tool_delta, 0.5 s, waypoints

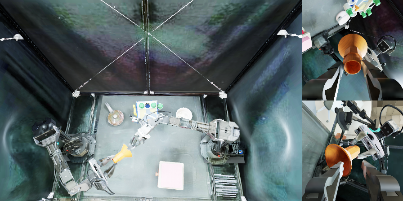R -114 906 143, -74 31 -60, -24 -95 -19, 33. L -197 929 81, 74 27 61, -35 -62 70, 31. Camera 1241, -1 91 41, 100 1 0

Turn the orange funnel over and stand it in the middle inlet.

R497501521500500500501 L500500500500500500489
